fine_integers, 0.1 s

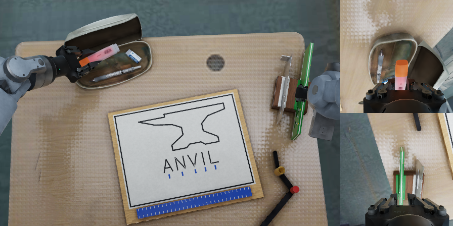R 498 -304 112, 30 -8 -95, 25 97 0, 22. L 644 219 65, 44 -58 -69, 88 43 20, 25. Camera 110 50 1324, 28 -1 -96, -4 -100 0
49800,-30404,11200,3509,28012,-636,2177,64388,21929,6526,13292,19350,-3189,2494

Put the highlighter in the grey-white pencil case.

49810,-30391,11190,3514,27996,-636,2262,64438,21975,5791,13283,19360,-3192,1348
